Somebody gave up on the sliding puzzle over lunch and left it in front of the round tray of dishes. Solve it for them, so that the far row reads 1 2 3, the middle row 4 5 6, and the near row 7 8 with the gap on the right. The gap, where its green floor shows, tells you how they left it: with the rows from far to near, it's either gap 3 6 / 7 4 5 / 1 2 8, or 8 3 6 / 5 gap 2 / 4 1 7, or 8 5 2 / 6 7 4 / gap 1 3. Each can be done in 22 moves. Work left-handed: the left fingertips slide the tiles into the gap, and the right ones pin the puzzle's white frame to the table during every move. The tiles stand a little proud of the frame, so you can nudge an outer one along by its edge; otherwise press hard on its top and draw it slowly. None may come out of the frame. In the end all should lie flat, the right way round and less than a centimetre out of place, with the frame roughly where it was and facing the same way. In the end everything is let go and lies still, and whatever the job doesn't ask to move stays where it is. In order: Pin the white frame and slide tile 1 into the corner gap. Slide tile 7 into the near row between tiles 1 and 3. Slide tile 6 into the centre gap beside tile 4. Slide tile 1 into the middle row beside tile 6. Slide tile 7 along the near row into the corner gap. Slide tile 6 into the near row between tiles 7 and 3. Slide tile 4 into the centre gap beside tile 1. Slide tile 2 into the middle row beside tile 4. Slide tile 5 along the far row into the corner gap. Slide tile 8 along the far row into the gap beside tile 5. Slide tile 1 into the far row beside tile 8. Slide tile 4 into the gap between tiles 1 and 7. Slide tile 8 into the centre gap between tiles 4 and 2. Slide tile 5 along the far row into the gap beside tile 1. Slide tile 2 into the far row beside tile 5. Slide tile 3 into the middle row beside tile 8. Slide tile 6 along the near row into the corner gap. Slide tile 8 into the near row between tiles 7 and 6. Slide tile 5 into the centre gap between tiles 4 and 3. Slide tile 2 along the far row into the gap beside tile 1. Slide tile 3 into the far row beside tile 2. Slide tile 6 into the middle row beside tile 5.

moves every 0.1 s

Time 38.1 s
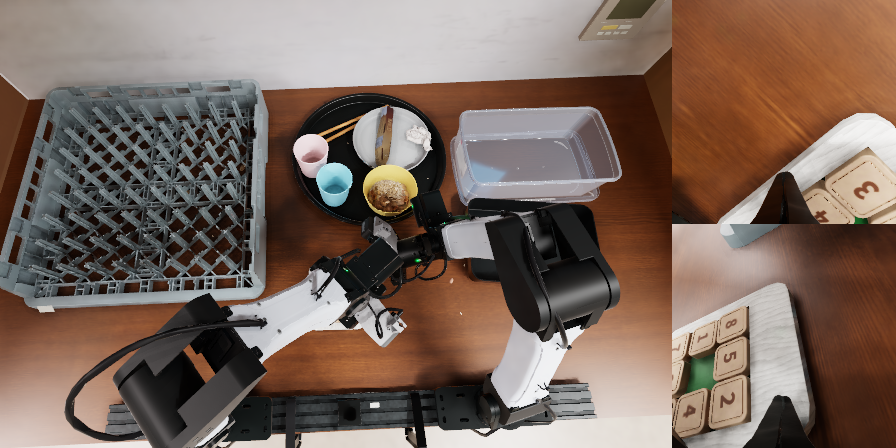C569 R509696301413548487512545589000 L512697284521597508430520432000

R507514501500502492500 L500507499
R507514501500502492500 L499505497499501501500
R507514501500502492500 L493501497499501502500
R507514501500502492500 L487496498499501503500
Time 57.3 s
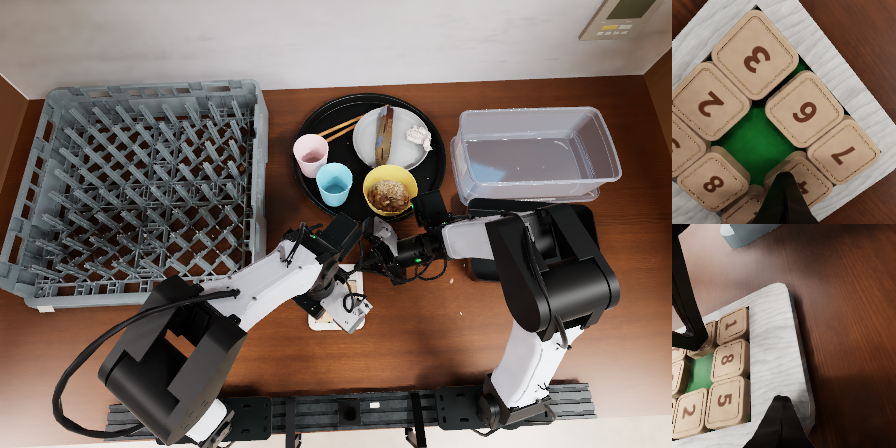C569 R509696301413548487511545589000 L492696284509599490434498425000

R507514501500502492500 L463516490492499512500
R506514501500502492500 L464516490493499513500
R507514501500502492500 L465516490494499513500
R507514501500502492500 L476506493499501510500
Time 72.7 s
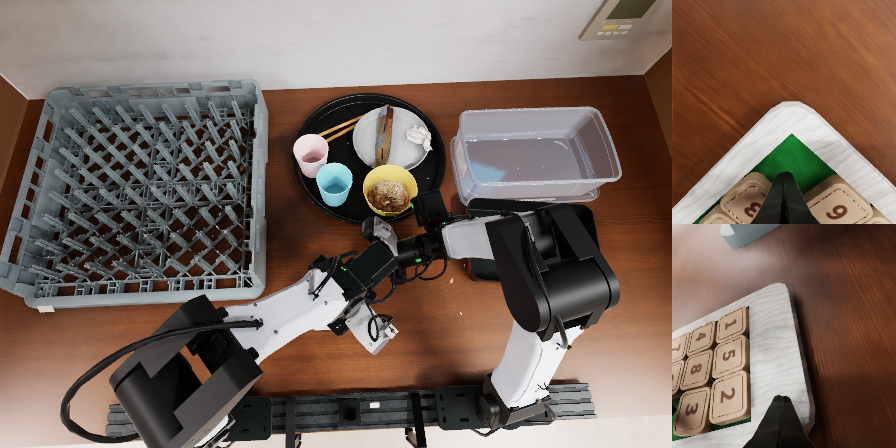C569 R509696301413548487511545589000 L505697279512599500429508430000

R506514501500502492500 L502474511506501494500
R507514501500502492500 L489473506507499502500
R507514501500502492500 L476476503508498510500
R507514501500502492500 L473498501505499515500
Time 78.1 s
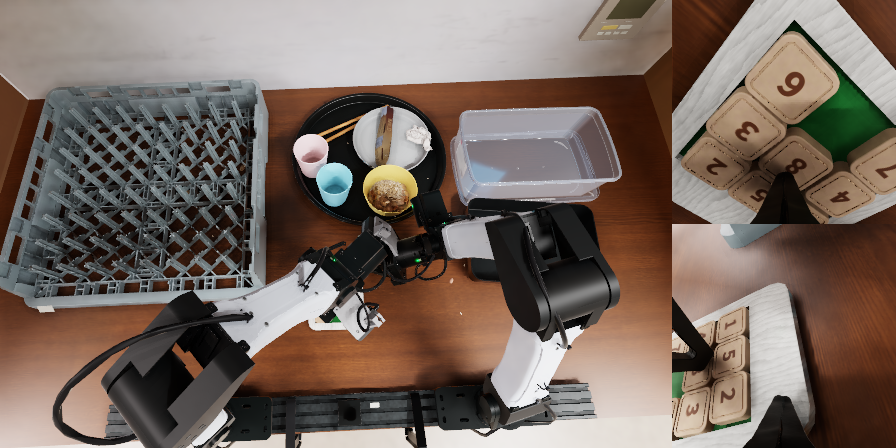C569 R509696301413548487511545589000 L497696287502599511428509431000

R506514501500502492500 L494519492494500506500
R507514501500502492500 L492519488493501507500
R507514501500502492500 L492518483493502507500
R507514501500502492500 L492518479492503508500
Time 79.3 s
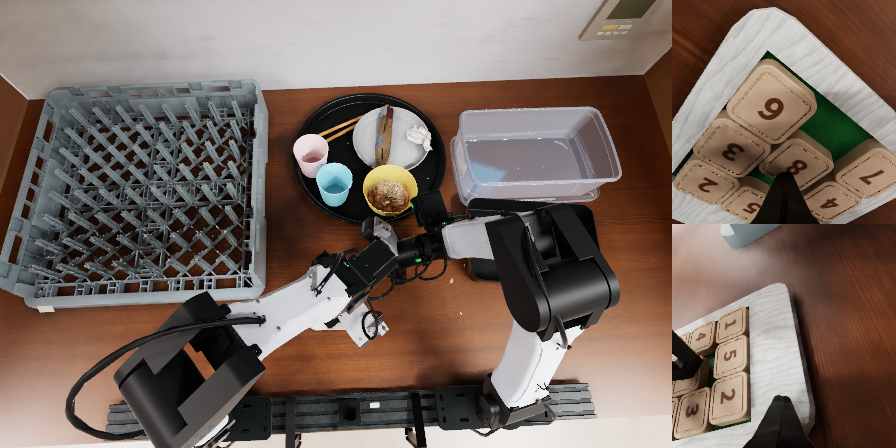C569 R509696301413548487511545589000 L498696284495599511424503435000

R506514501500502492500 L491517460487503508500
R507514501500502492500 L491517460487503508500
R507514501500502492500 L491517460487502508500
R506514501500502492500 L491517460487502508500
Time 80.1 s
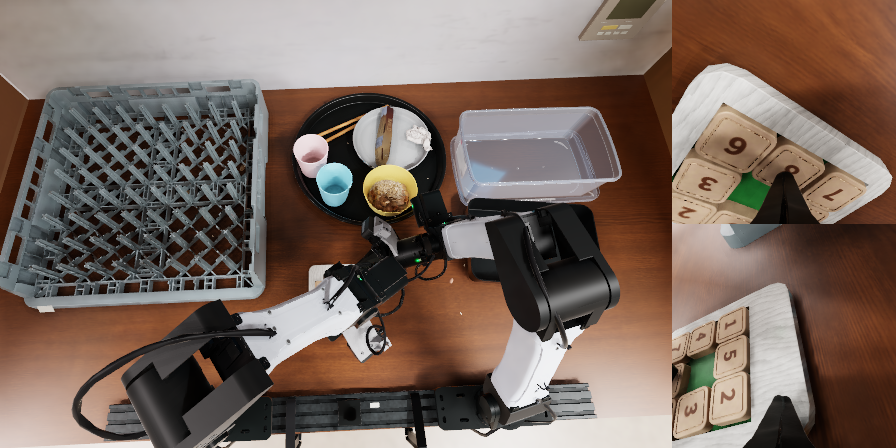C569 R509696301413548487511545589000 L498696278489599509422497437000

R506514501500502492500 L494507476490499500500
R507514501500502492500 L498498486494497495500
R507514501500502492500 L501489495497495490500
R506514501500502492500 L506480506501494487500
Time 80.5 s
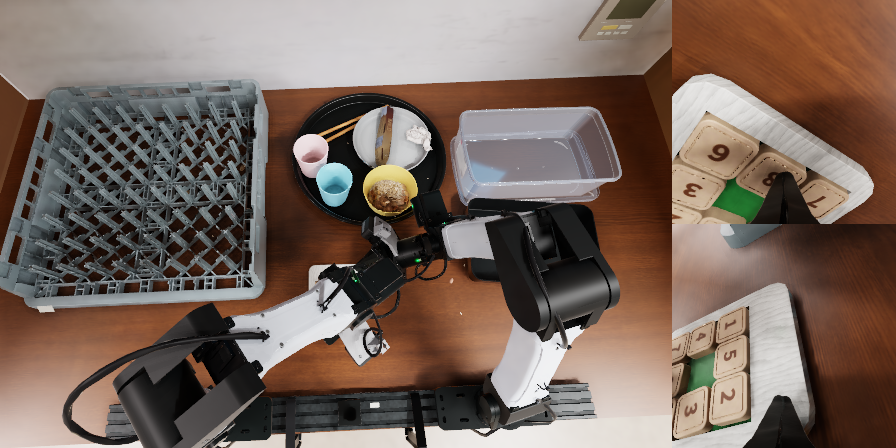C569 R509696301413548487511545589000 L497696276492600505424497436000

R506514501500502492500 L506478524507494486500
R507514501500502492500 L506479537511495486500
R507514501500502492500 L501484539511497489500
R506514501500502492500 L498487534509499492500
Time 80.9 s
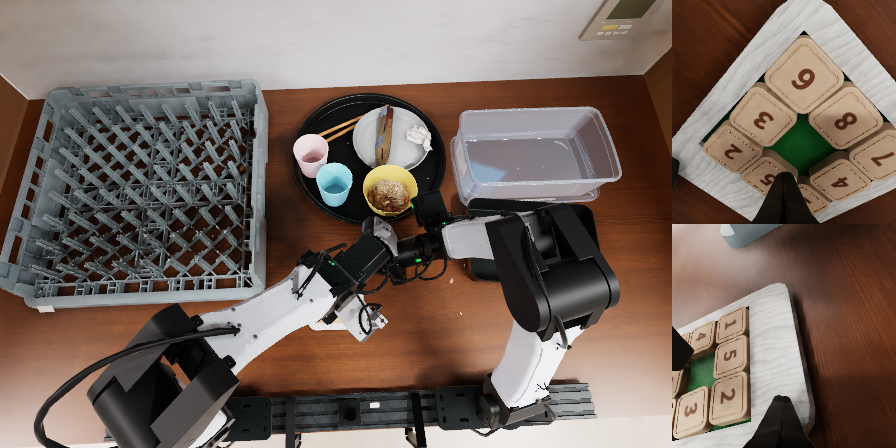C569 R509696301413548487511545589000 L498693288505599514429514430000

R507514501500502492500 L499488527508501494500
R507514501500502492500 L500494520505501496500
R506514501500502492500 L500499514503502498500
R506514501500502492500 L500503511
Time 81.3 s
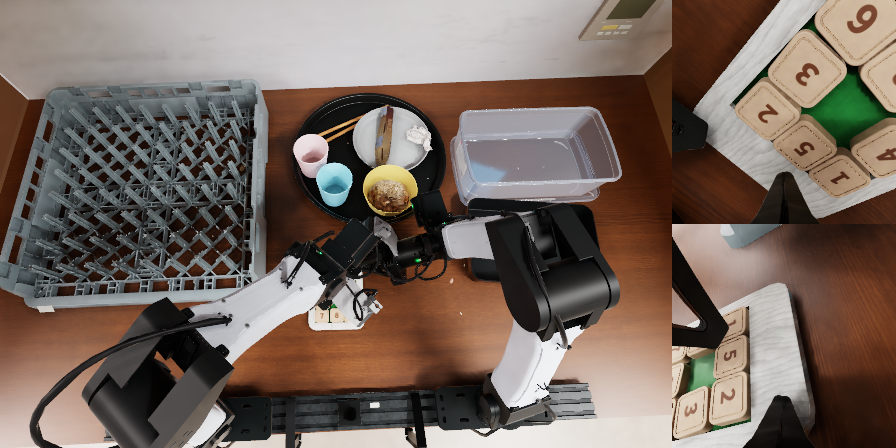C569 R509696301413548487511545589000 L498692294509598519430520431000

R507514501500502492500 L500506508
R507514501500502492500 L500506507
R507514501500502492500 L500505507
R507514501500502492500 L500505507501500500500
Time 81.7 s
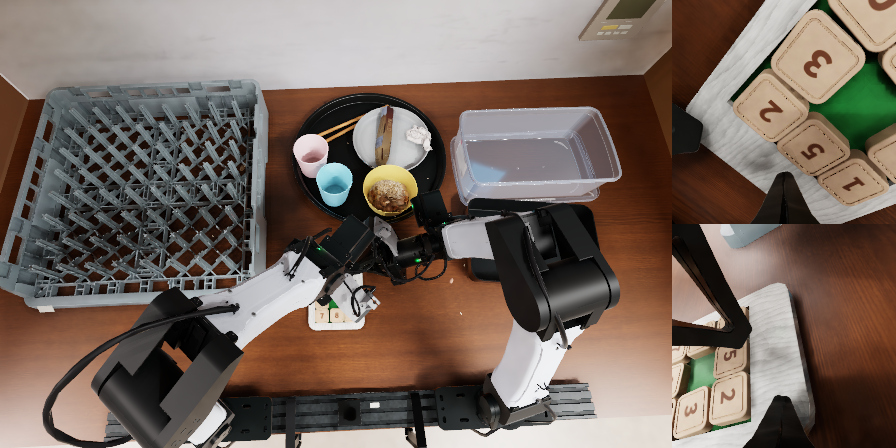C569 R509696301413548487511545589000 L497694296509598519430520432000

R507514501500502492500 L500504507
R506514501500502492500 L500503505
R507514501500502492500 L500502504
R507514501500502492500 L501500503
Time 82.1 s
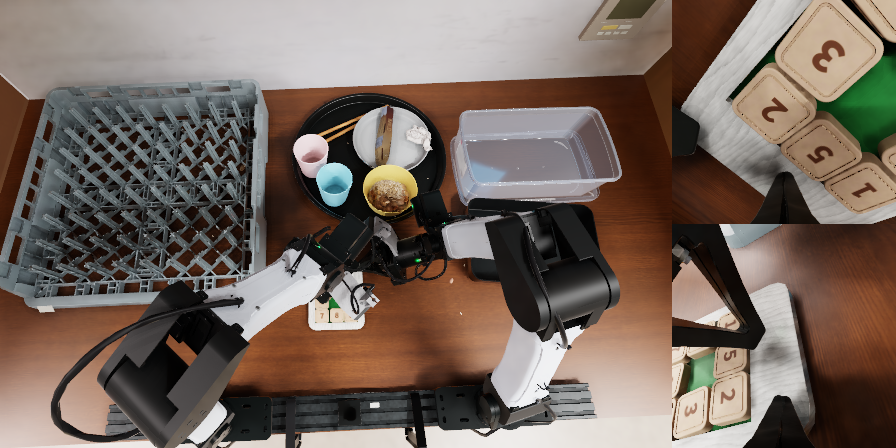C569 R509696301413548487511545589000 L497696298509598519430520432000

R506514501500502492500 L501499502
R506514501500502492500 L501498502
R507514501500502492500 L501498502
R507515501500502492500 L501498502
R506514501500502492500 L501498502
R507514501500502492500 L501498502
R507514501500502492500 L501498502
R506514501500502492500 L501498502
R507514501500502492500 L501498502
R507514501500502492500 L501498502
R506514501500502492500 L501498502
R507514501500502492500 L501503502
R506514501500502492500 L501508503500500501500
R506514501500502492500 L500508500
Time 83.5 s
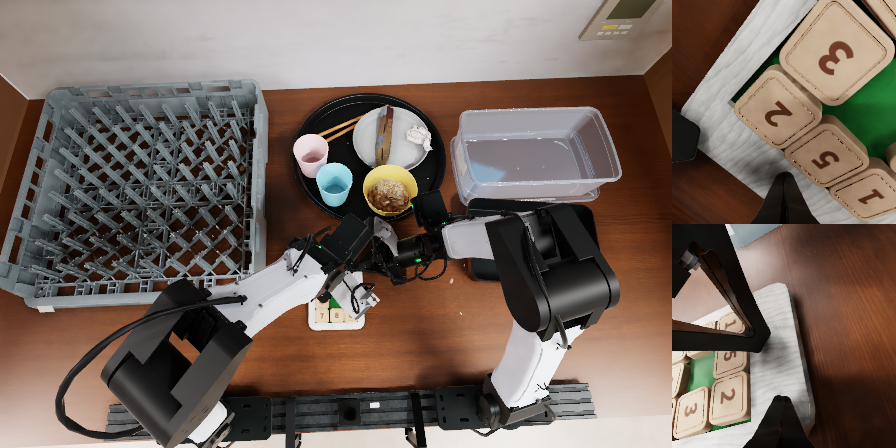C569 R509696301413548487511545589000 L497697298509598520430520432000

R507514501500502492500 L499505497499500503500
R507514501500502492500 L500501491498500503500
R506514501500502492500 L502497486498500503500
R506514501500502492500 L502496481497500503500
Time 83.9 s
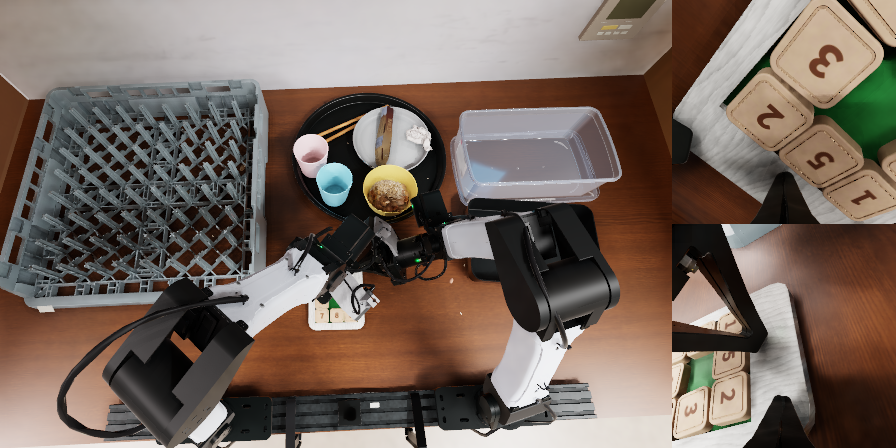C569 R509696301413548487511545589000 L497697297507598518429518432000

R507514501500502492500 L504496477496500503500
R507514501500502492500 L504495476496500503500
R506514501500502492500 L505494479497499502500
R506514501500502492500 L505482489501499498500
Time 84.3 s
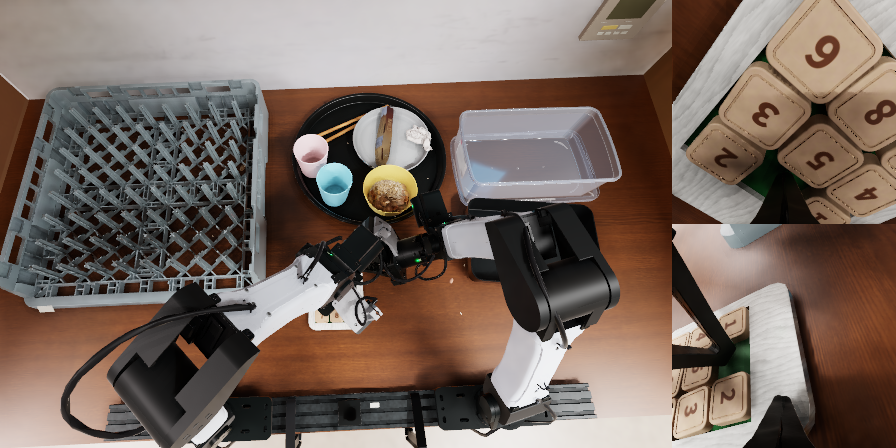C569 R509696301413548487511545589000 L497698291503599513428511432000

R507514501500502492500 L506471498505499495500
R507514501500502492500 L521478500504501489500
R506514501500502492500 L535492499502502485500
R506514501500502492500 L540503495498504484500
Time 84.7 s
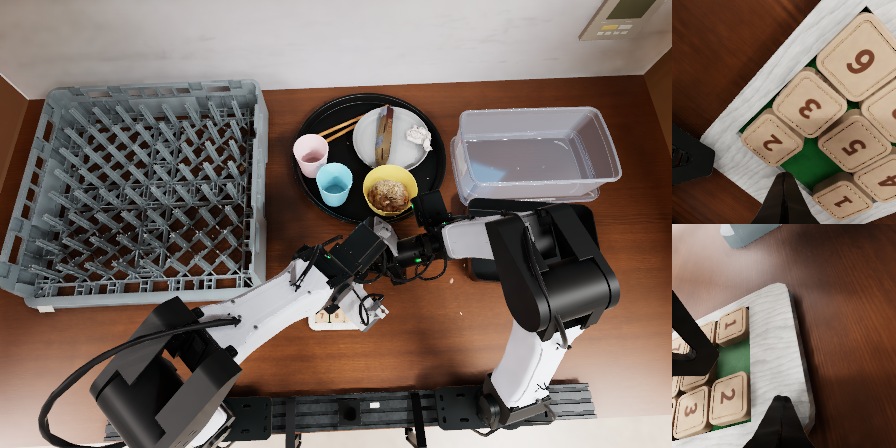C569 R509696301413548487511545589000 L503693292513598518429521433000

R507514501500502492500 L536509492496504486500
R507514501500502492500 L531513492495503488500
R506514501500502492500 L521510492495502492500
R506514501500502492500 L511506489495502496500
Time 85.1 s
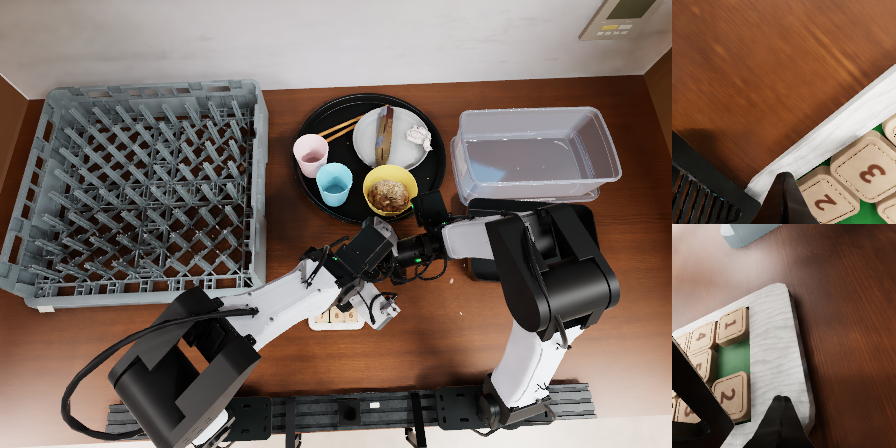C569 R509696301413548487511545589000 L510695293524596516430528434000

R507514501500502492500 L507508490496501499500
R507514501500502492500 L506511492497501500500
R507514501500502492500 L504510493497501500500
R507514501500502492500 L501506493497501500500
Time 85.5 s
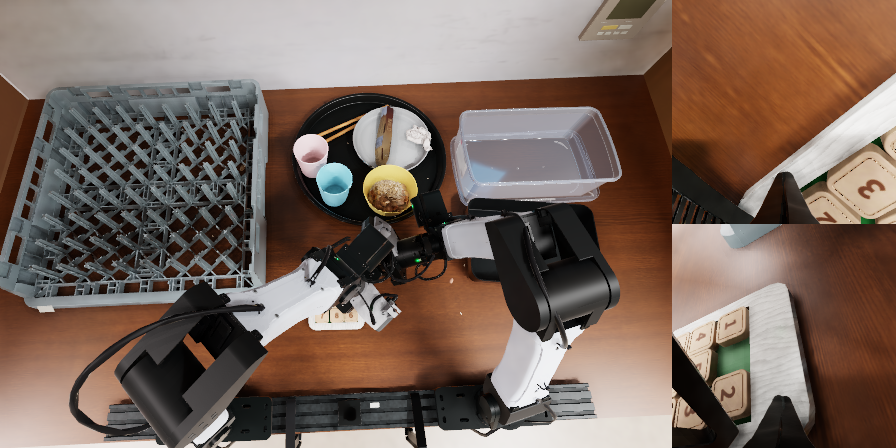C569 R509696301413548487511545589000 L511697292524596514430527434000

R506514501500502492500 L496501494497501501500
R506514501500502492500 L491497495497501502500
R507514501500502492500 L486496495496501503500
R507514501500502492500 L481495497496500503500
R506514501500502492500 L481494498497500503500
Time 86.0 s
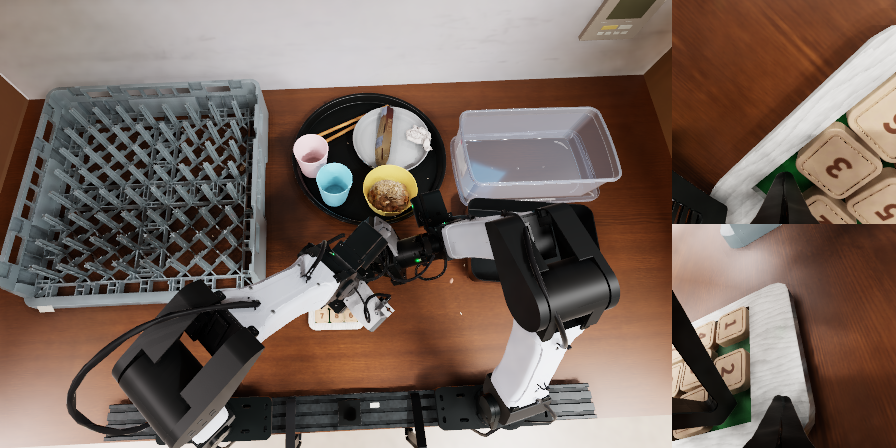C569 R509696301413548487511545589000 L506698291519598510429520432000

R506514501500502492500 L484492499
R507514501500502492500 L494481500502502498500
R507514501500502492500 L500471499505502495500
R506514501500502492500 L506474488502501496500
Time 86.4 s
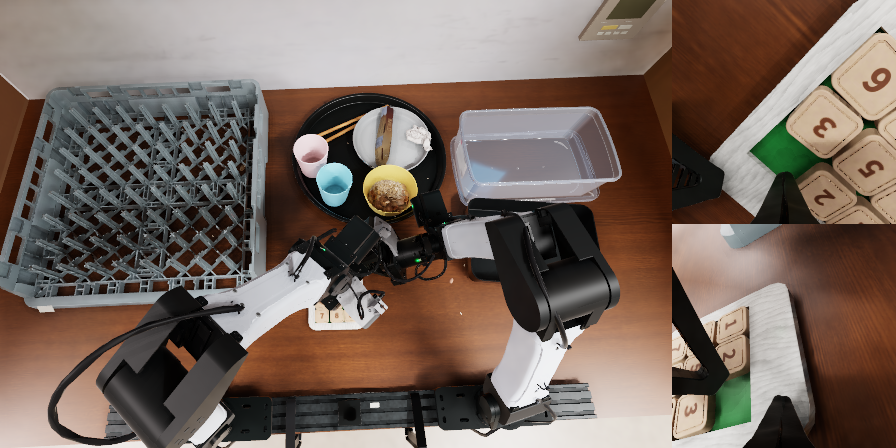C569 R509696301413548487511545589000 L503693292520597511429522433000

R506514501500502492500 L509481480499500498500
R507514501500502492500 L509491477497499499500
R507514501500502492500 L508498481497499500500
R507514501500502492500 L505502485497498501500
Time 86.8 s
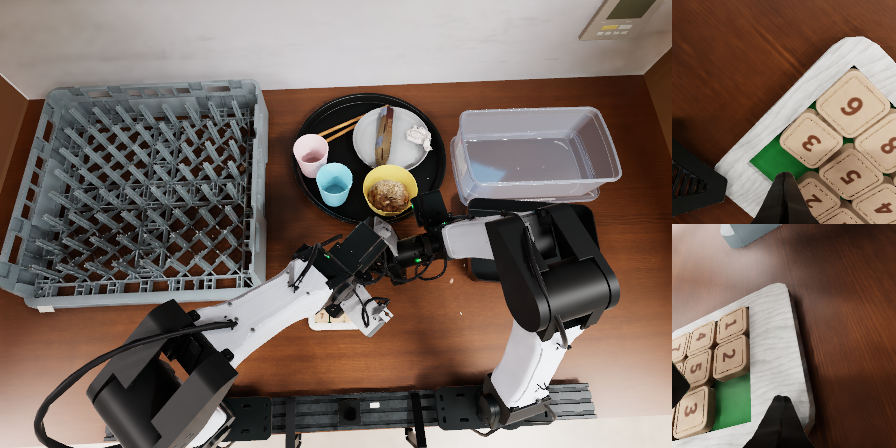C569 R509696301413548487511545589000 L505691288519598509429520433000

R506514501500502492500 L503505486496499501500
R507514501500502492500 L502507487496499502500
R507514501500502492500 L501510487496499503500
R506514501500502492500 L501511486496500503500
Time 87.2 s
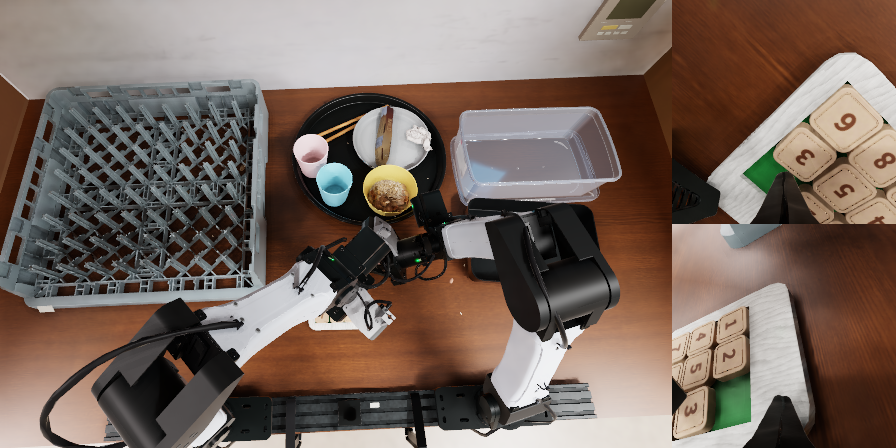C569 R509696301413548487511545589000 L506693286518598508429518432000

R506514501500502492500 L501511486496500503500
R506514501500502492500 L500511487496500503500
R507514501500502492500 L499509488496500503500
R507515501500502492500 L499506490497500502500
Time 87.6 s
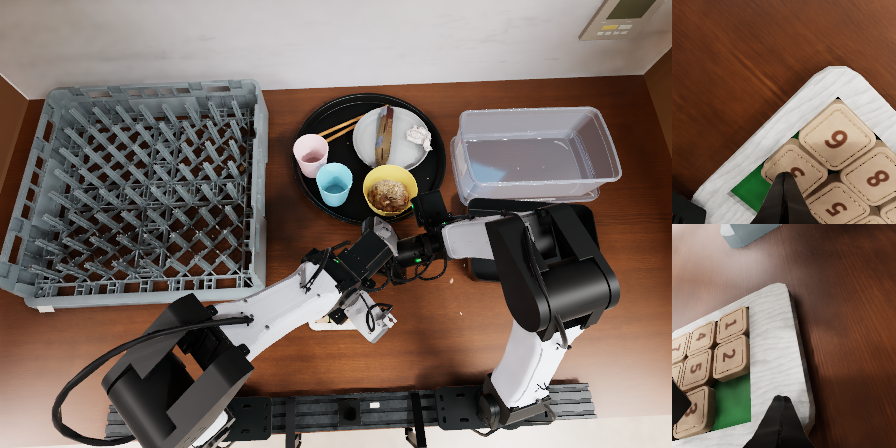C569 R509696301413548487511545589000 L506695285516599506429516431000

R506514501500502492500 L499504491
R507514501500502492500 L500503491
R507514501500502492500 L499504491
R506514501500502492500 L499504491
R506514501500502492500 L499503492
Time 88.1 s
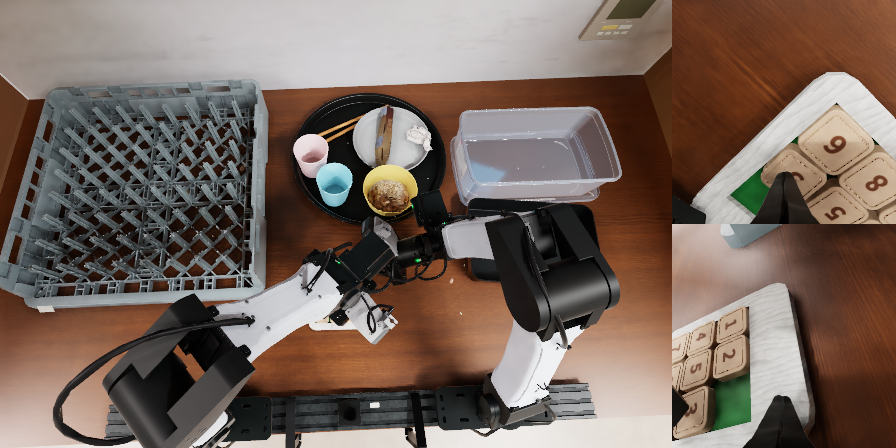C569 R509696301413548487511545589000 L506695284516599505429515431000

R507514501500502492500 L498503493
R507514501500502492500 L498503495
R506514501500502492500 L498502497
R506514501500502492500 L499501498
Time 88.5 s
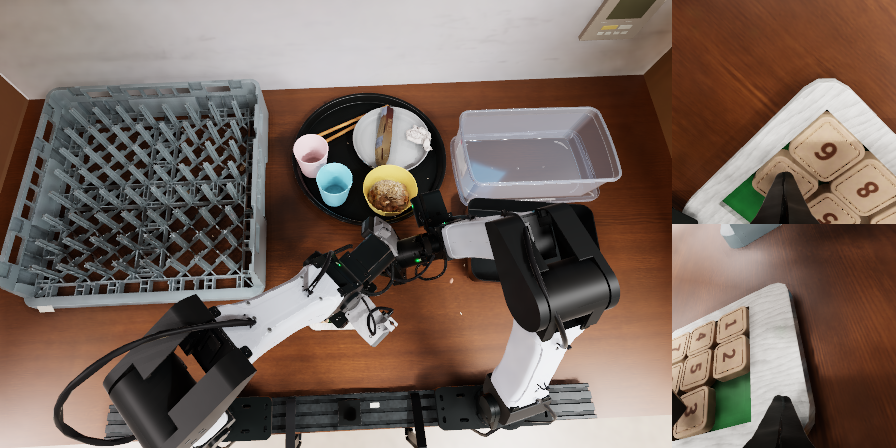C569 R509696301413548487511545589000 L506696283515599504429514431000

R507514501500502492500
R507514501500502492500
R507514501500502492500
R506514501500502492500
R506514501500502492500 L494511497496499504500
R506514501500502492500 L487521494493498507500
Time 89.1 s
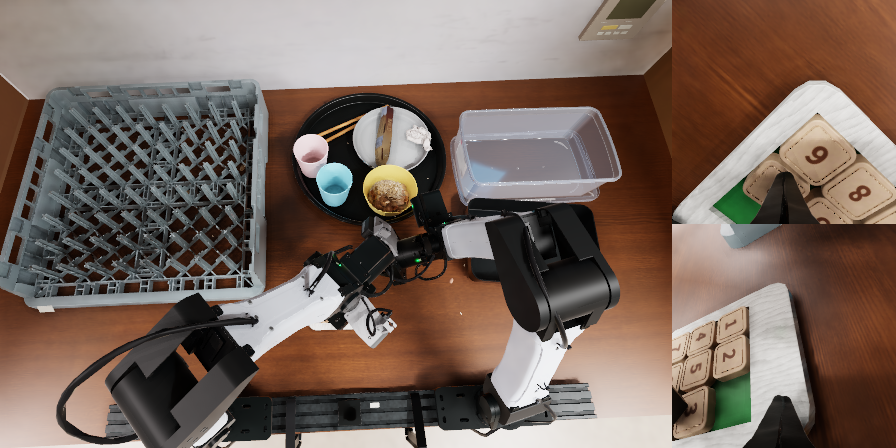C569 R509696301413548487511545589000 L505696282514599503429512431000

R507515501500502492500 L483519500494496507500
R507514501500502492500 L479517503494494506500
R507514501500502492500 L479518507495493505500
R506514501500502492500 L480518510498494505500
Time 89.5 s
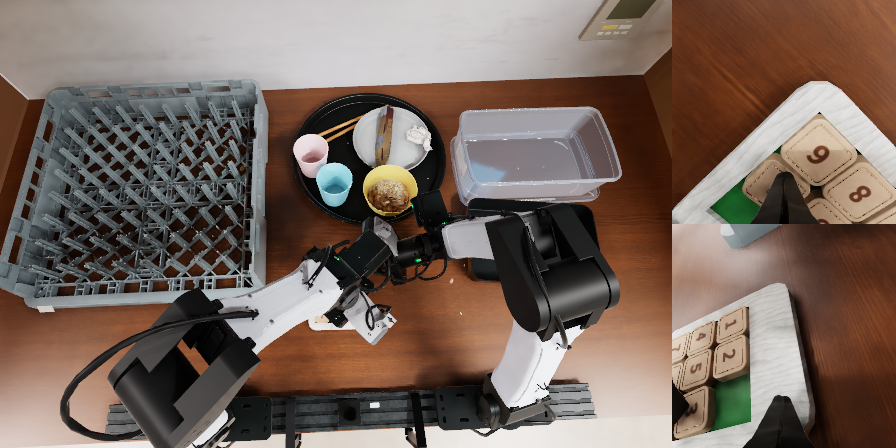C569 R509696301413548487511545589000 L505696282517599499431511429000

R506514501500502492500 L480518514501494506500
R507514501500502492500 L479518517502494506500
R507514501500502492500 L479519521504494506500
R506514501500502492500 L479519523505495506500
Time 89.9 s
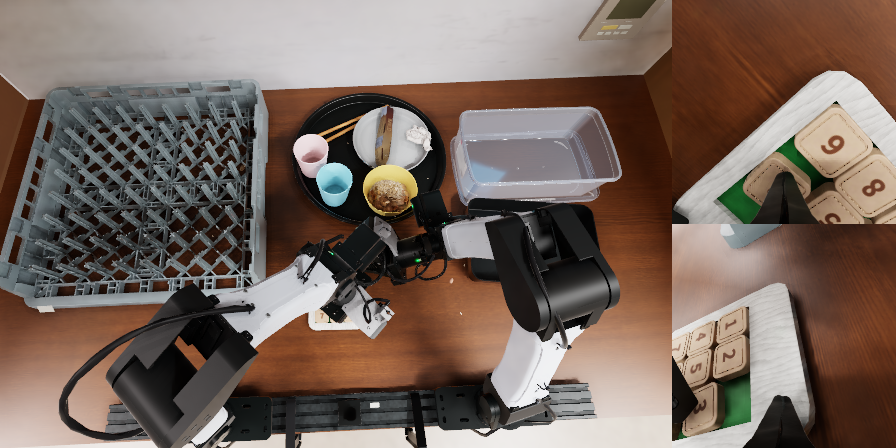C569 R509696301413548487511545589000 L505696285520598499434513426000

R506514501500502492500 L479519523505495507500
R507514501500502492500 L479520523505496507500
R507514501500502492500 L479520523506497507500
R506514501500502492500 L479520525507497507500
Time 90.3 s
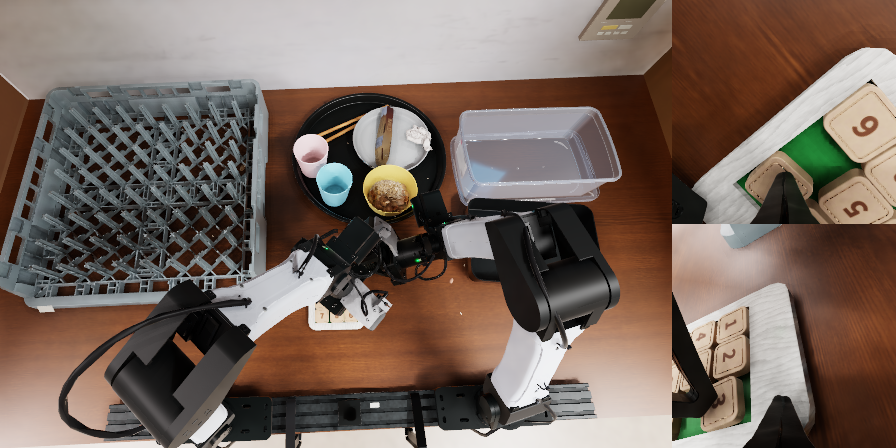C569 R509696301413548487511545589000 L505696288523597502436516425000

R506514501500502492500 L479520524507497507500
R507515501500502492500 L478521522506497508500
R506514501500502492500 L478521519505497508500
R506514501500502492500 L477521517505497509500
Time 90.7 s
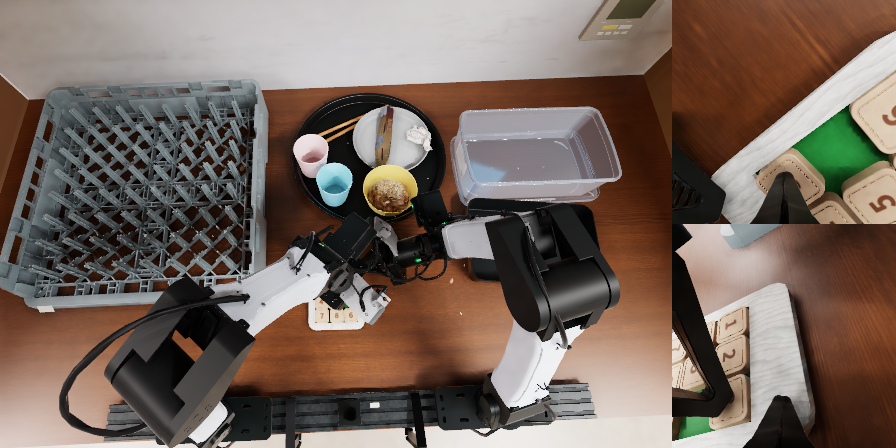C569 R509696301413548487511545589000 L506696292526596504436521426000

R507514501500502492500 L483510512506499508500
R507514501500502492500 L489499507508501507500
R507514501500502492500 L495488504510503505500
R506514501500502492500 L500478501511505503500
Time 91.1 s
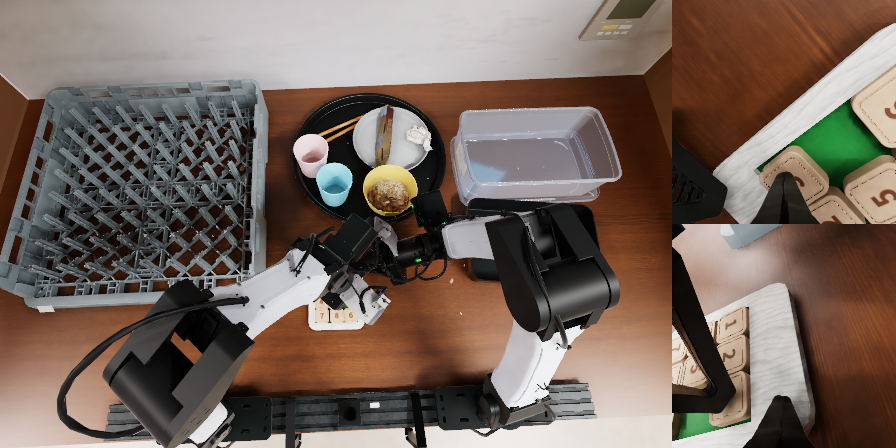C569 R509696301413548487511545589000 L505696292524597507435522427000

R507514501500502492500 L501478488506504504500
R507514501500502492500 L503480476502504504500
R507514501500502492500 L503485470499503505500
R507514501500502492500 L501488472498501505500
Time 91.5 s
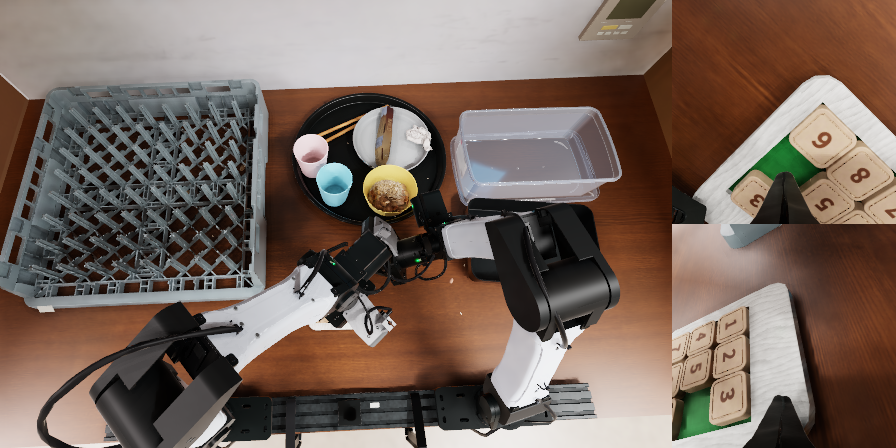C569 R509696301413548487511545589000 L506693281517598503428514432000

R506514501500502492500 L501489481499499503500
R506514501500502492500 L500494488500498503500
R507514501500502492500 L500499492500497503500
R507514501500502492500 L499502494500498503500
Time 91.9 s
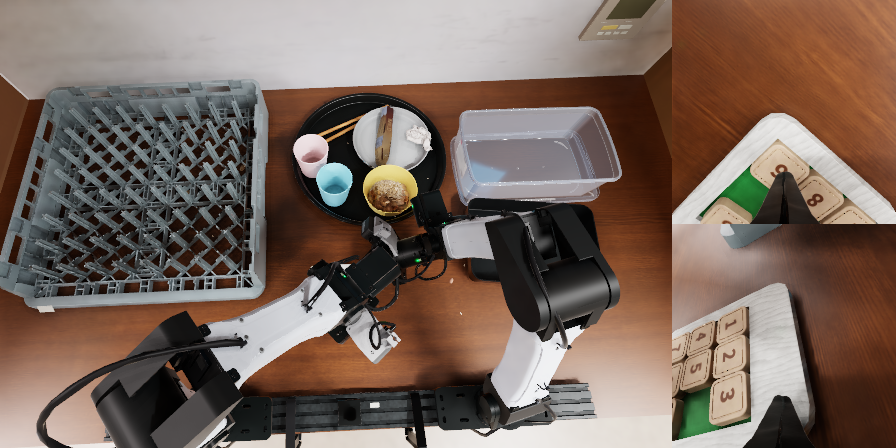C569 R509696301413548487511545589000 L506692275513599498428508431000

R507514501500502492500 L498504495500498504500
R507514501500502492500 L497505496499499504500
R506514501500502492500 L497507496499499505500
R506514501500502492500 L497506497500499504500
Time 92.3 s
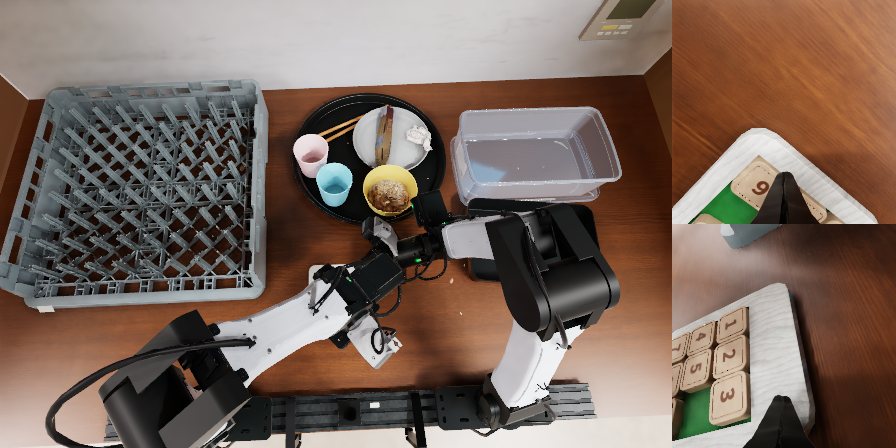C569 R509696301413548487511545589000 L505694272509599495428503431000

R507514501500502492500 L498505497500499503500
R507514501500502492500 L498505498500499503500
R507514501500502492500 L498504499500499503500
R506514501500502492500 L498503500
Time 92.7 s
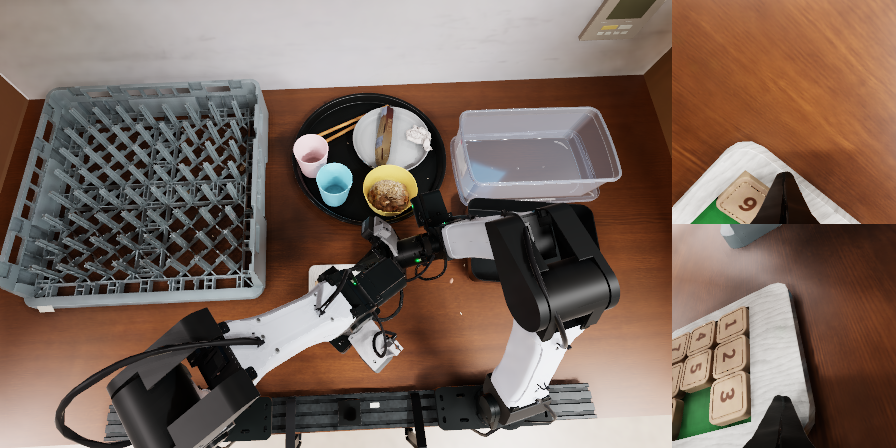C569 R509696301413548487511545589000 L505696270507600493428501430000

R506514501500502492500 L499501503
R507514501500502492500 L499500503
R507514501500502492500 L499500503
R506514501500502492500 L499500504
R506514501500502492500 L499500504
R506514501500502492500 L499500503
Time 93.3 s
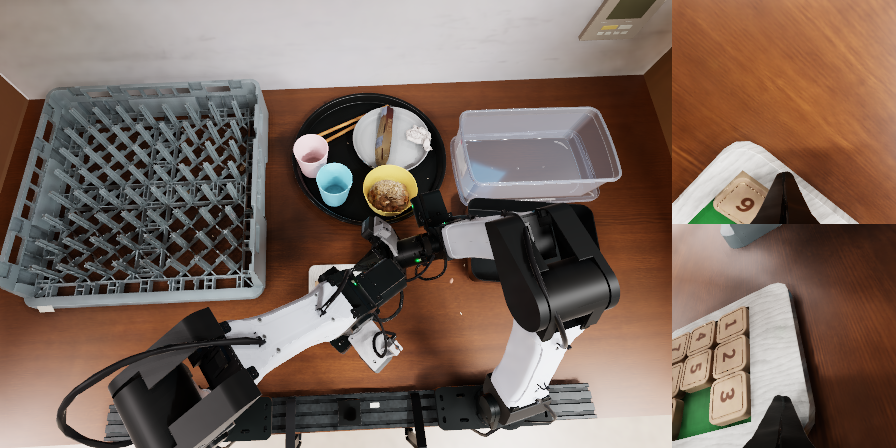C569 R509696301413548487511545589000 L505696270506600494428500430000

R507514501500502492500 L500500503
R507514501500502492500 L500499502
R506514501500502492500
R506514501500502492500
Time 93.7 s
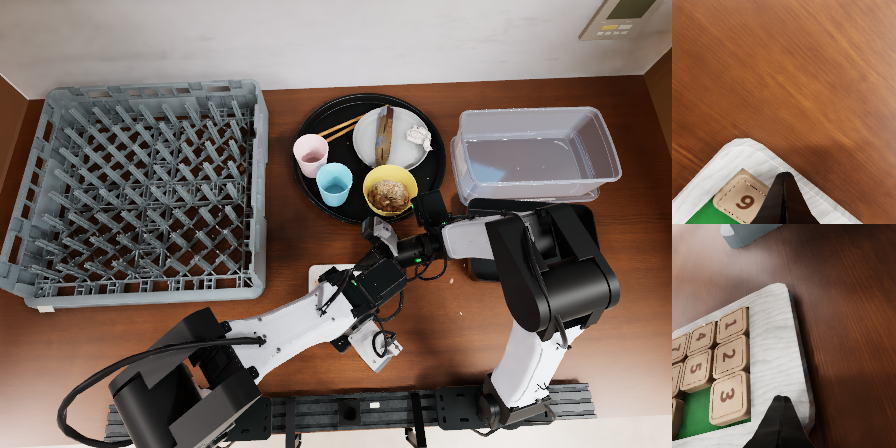C569 R509696301413548487511545589000 L504696270506600495428500430000

R507514501500502492500
R506514501500502492500
R506514501500502492500
R507514501500502492500
R507514501500502492500 L501506501500500501500
R506514501500502492500 L501512501499501502500
R507514501500502492500 L501511503
R507514501500502492500 L502506505500500499500
R507514501500502492500 L504503513502500496500
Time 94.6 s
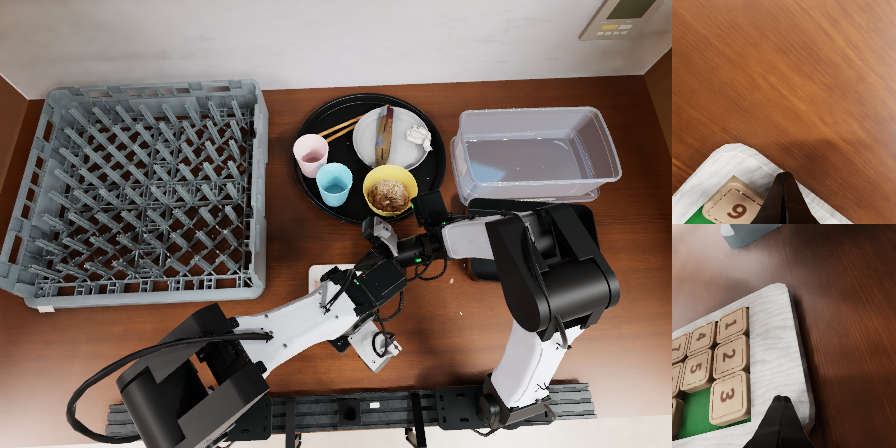C569 R509696301413548487511545589000 L504697270504600493428498430000

R506514501500502492500 L505500520504501494500
R506514501500502492500 L504500527506500493500
R507514501500502492500 L500500528506500494500
R507514501500502492500 L497500523505501496500
